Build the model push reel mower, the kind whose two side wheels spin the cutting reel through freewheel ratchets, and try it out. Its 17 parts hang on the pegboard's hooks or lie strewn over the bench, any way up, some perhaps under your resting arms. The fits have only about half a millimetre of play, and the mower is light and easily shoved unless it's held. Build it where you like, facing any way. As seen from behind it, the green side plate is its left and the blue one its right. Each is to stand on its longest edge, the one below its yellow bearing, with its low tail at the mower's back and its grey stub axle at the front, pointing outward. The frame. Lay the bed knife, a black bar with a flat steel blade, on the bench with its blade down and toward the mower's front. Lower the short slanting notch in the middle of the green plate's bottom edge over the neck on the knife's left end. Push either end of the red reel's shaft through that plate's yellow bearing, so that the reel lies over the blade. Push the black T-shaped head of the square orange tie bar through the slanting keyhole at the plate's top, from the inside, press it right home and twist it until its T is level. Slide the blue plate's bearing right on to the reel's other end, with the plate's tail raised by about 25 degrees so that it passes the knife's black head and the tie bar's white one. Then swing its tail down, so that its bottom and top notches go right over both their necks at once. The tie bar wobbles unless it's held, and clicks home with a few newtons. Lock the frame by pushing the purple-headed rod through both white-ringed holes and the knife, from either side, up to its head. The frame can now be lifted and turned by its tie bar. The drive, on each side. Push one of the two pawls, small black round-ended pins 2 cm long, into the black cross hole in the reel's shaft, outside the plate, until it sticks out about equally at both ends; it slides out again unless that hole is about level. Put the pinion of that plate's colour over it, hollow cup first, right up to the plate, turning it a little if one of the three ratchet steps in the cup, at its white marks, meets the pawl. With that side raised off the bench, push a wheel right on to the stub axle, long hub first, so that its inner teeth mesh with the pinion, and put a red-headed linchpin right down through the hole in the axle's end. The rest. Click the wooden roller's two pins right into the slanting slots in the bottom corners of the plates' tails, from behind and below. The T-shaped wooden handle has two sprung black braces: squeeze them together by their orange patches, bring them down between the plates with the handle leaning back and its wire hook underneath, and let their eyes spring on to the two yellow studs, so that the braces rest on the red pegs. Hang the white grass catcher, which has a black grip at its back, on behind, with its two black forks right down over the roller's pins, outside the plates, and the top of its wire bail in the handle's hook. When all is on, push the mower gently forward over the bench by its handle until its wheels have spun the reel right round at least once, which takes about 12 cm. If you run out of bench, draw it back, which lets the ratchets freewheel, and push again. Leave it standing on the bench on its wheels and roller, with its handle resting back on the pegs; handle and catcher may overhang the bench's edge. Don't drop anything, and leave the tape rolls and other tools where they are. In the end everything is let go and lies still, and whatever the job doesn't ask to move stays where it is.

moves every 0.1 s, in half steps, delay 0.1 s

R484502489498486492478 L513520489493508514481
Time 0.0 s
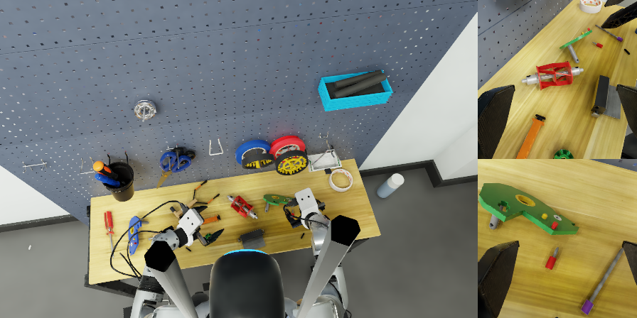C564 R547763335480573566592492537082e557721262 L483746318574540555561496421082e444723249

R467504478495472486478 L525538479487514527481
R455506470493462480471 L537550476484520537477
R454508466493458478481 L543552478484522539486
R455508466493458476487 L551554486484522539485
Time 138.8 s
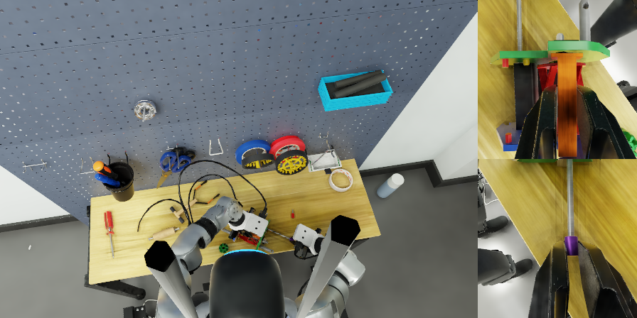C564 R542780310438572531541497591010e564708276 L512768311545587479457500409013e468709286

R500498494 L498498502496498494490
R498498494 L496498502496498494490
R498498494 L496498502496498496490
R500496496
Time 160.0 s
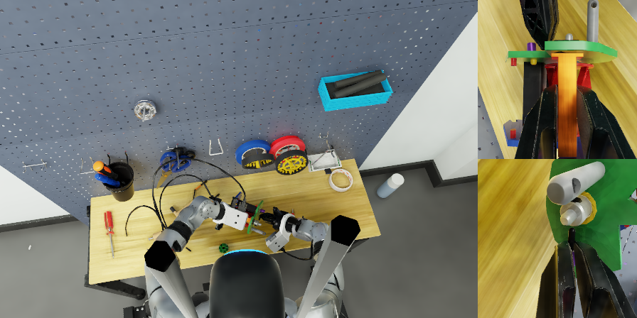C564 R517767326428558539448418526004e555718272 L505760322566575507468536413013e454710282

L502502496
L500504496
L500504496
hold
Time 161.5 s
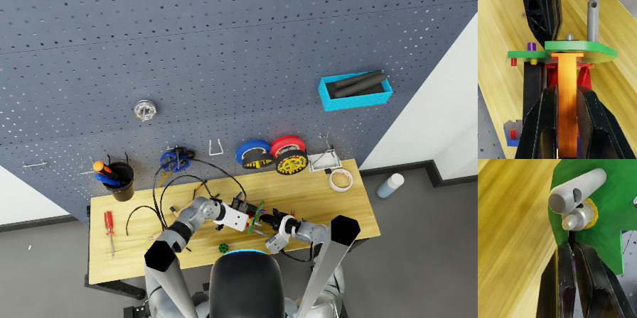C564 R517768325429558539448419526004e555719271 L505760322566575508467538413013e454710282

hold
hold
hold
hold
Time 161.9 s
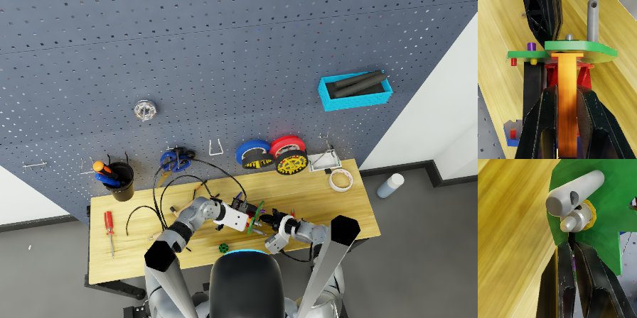C564 R517767325429558540448419526004e555719270 L505760322566575508467538413013e454710282

hold
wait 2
R500500496
R498500494
R496500492498500502498
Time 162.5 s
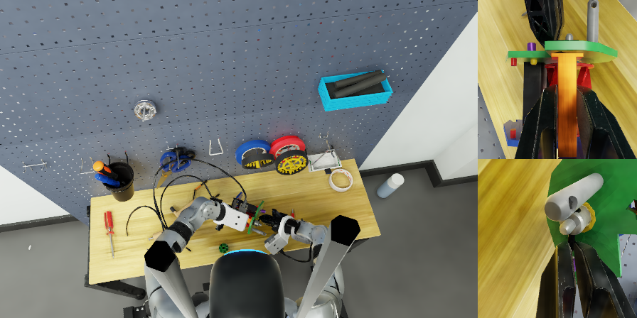C564 R516767324429558540448419526004e555719270 L505760322566575507467538413013e454710282

R496500492
R498500494
hold
hold
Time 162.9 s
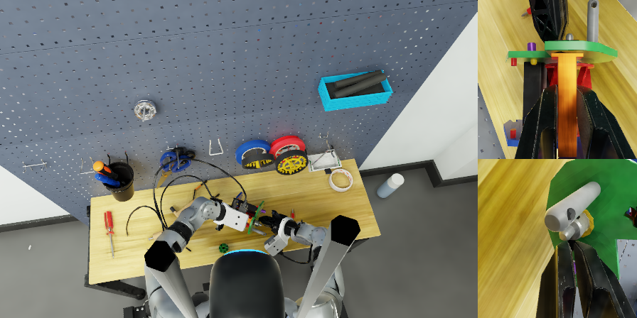C564 R516767323428558539449418527004e555720269 L505760322566575507467538413013e454710282

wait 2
R500500498496502502498
R498500496494502504498
R500502496496502502514
R500502498498500502507
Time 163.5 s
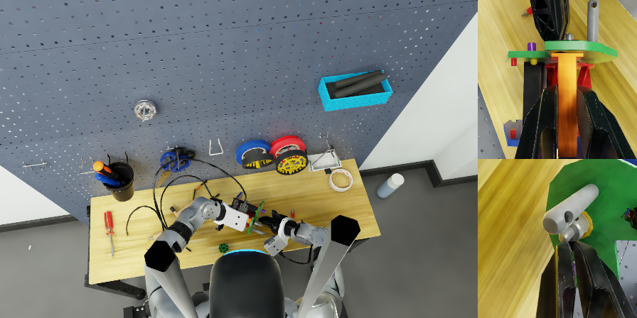C564 R516767323428558539450418529005e555720269 L505760322566575507467538413013e454710282

hold
hold
hold
hold
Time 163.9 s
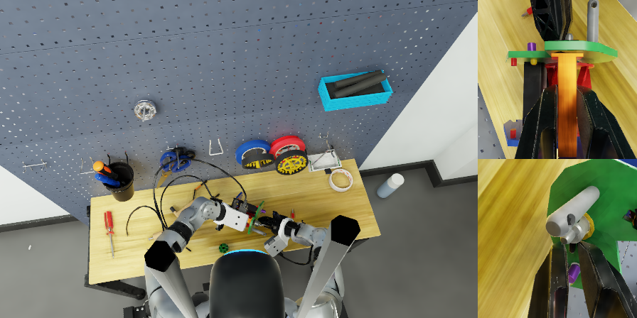C564 R516767322428557538451418530010e555720269 L505760322566575507467538413013e454710282

hold
R504500506
R506500510
R508502510
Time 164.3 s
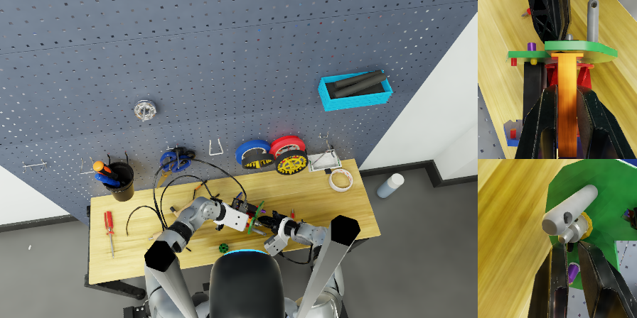C564 R516767323427557538451418529010e555720270 L505760322566575507467538413013e454710282

R510504510
R511504513
R510504510
R508504506498502498491
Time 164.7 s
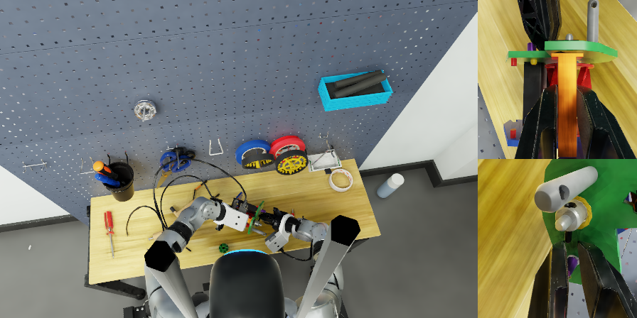C564 R517767325427557538451418529010e554718273 L505760322566575507467538413013e454710282

R504504502498500498490
R504500502
hold
hold
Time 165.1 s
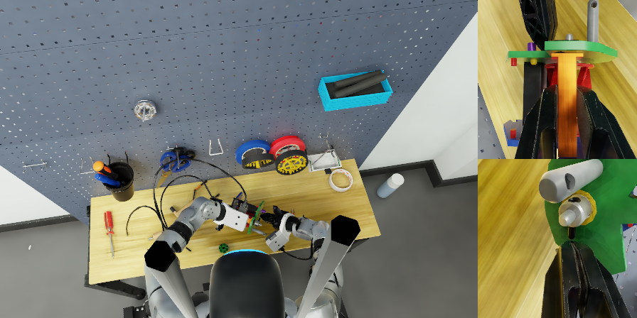C564 R517768326428558537450419530000e554718274 L505760322566575507467538413013e454710282

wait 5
R498500500
hold
R496500496
R494500492
R492496492
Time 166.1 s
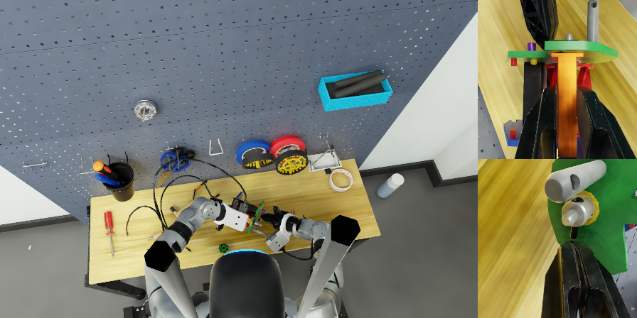C564 R518768325428559537449419530000e554718273 L505760322566575507467538413013e454710282

R490494494
R488494493
R488496493
R492496496
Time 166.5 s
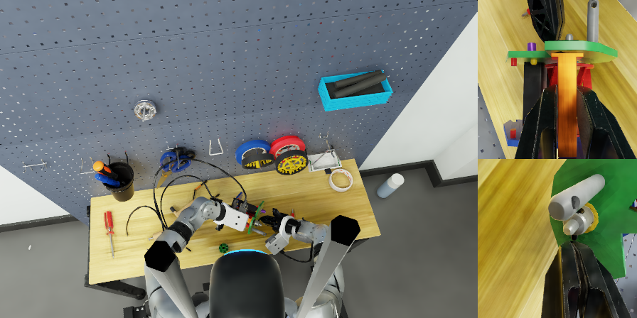C564 R517768323428559537449419530000e555719271 L505760322566575507467538413013e454710282

R494496500
R496498502
hold
hold
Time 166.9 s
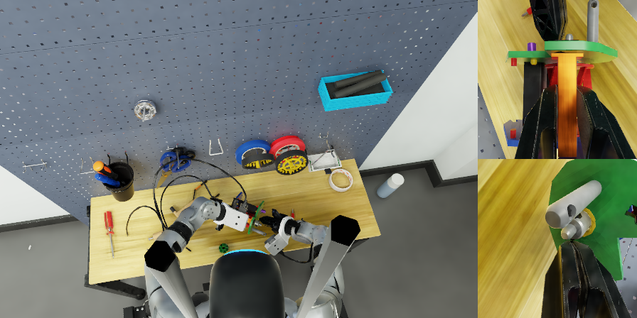C564 R516768323428559537449419529000e555719270 L505760322566575507467538413013e454710282

hold
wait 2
R514490505500500500514
R528482507500500500512
R532480509500500500509
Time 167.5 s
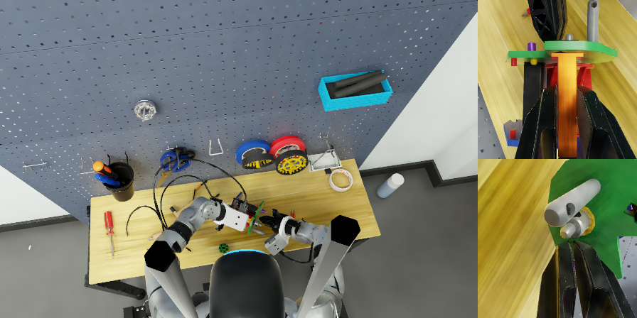C564 R517767323428559538450419530008e555719270 L505760322566575507467538413013e454710282

R540476508500500502509
R550470506500500502508
R540478504
R516488501
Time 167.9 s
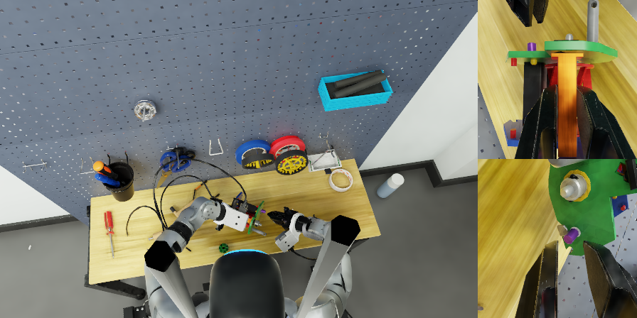C564 R525763325428558538450419530020e559716272 L505760322566575507467538413013e454710282

R502494500
R504496502
R504496502
R504498502
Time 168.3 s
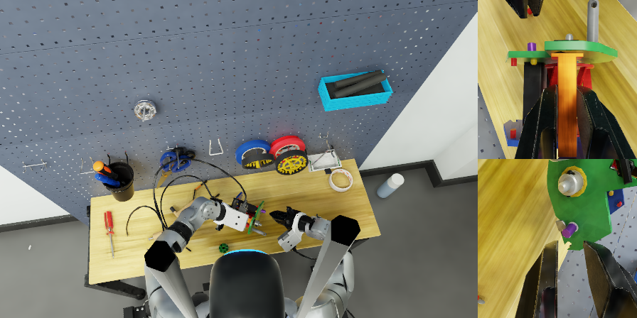C564 R525762325428558537450418530020e560715272 L505760322566575507467538413013e454710282

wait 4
Re520480505
Re535458516
R500504498e537440526
R484510489e520442535
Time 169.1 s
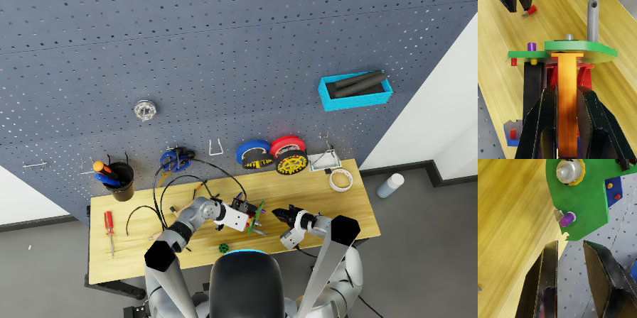C564 R526761326428558538449418528020e563711274 L505760322566575507467538413013e454710282

R499516486494502500500
R522512497496508496500
R531494521506512496500
R529482531510512496500
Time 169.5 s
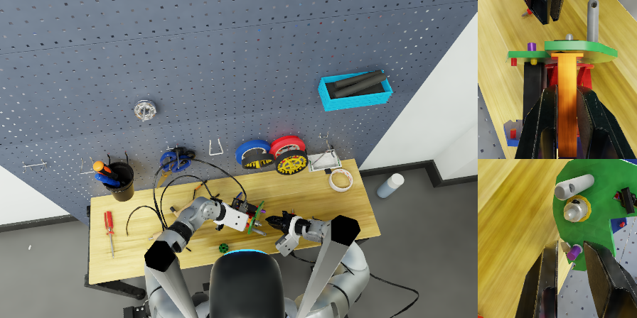C564 R523764321426559532449419531020e565706277 L505760322566575507467538413013e454710282

R519486527508508498500
R509492514504506498500
R506500502
R504502498
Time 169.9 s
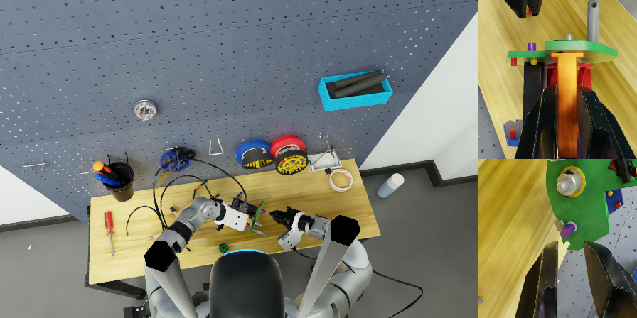C564 R525762325428558538450418530020e566705278 L505760322566575507467538413013e454710282

hold
hold
hold
hold
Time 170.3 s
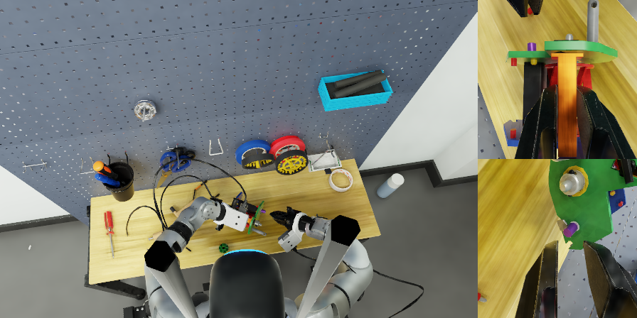C564 R526762325428559537450419530020e567704277 L505760322566575507467538413013e454710282

R503480484490510508508 L502494506502498498490
R504464464477520513508 L503488512504496498490
R502448454471528519510 L505482518506494498490
R492442454469530521507 L505478522506494498490
R488448457469530521508 L505476522508496498490
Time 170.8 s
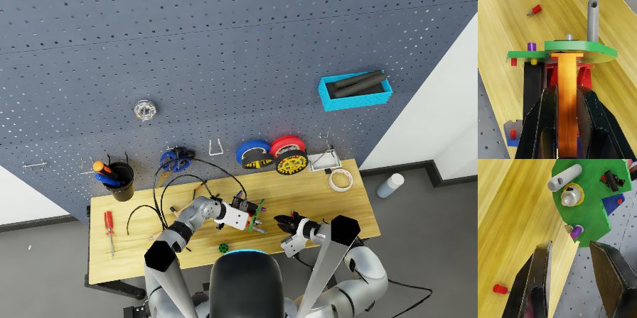C564 R528757318430561538458422547031e573700271 L506759323566575510469539413013e453710282

R484454461471530521505 L505476522508496498490
R480474463469530521507 L507478522508496498490
R478488465469530521505 L507478522508494498490
R469506471469530521507 L507478524508494498490
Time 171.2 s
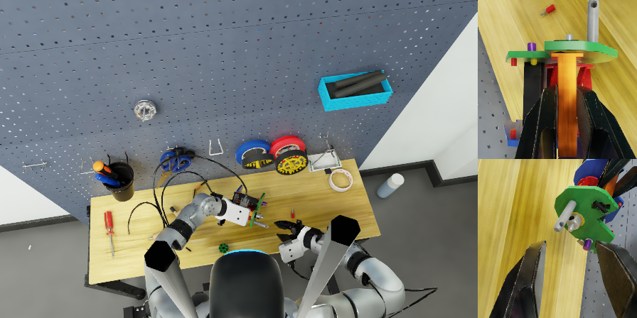C564 R526751310430560539480431570041e578696264 L506756327566574515472543414013e454709283

R469520473467532519505 L507476520508496498490
R463540478467532517505 L503482518506496500490
R455552476465530516500 L504488510
R455560478465530514500 L502494506
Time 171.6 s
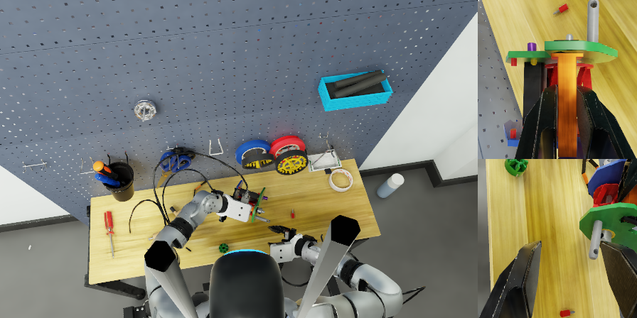C564 R520755307431560541499443582047e577699262 L507753329566573518474544414013e454709284

R453560478465530516500 L504494504
R455560482465532514500 L504494504
R449556482467530515500 L502496504
R447552482465530512500 L502496502
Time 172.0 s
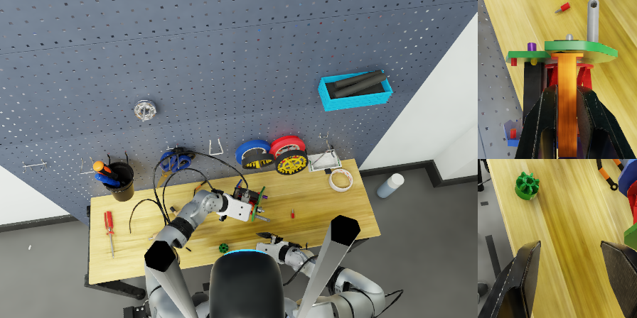C564 R510764304432561541519461590048e571709262 L507753330566573519474545414013e454708284

R445548481465530512500
R447542484467528513500
R455536484471526511500
R458526488477522511500
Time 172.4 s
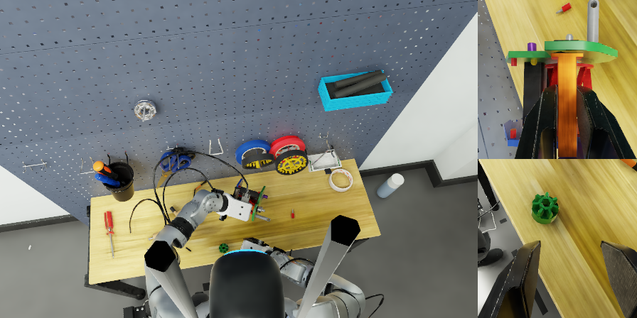C564 R500771302434563540537481591048e563718262 L507753330566573519474545415013e454708284

R478516491486514505500
R480514491490510506500
R478512489490508506500
R476512489490510506500
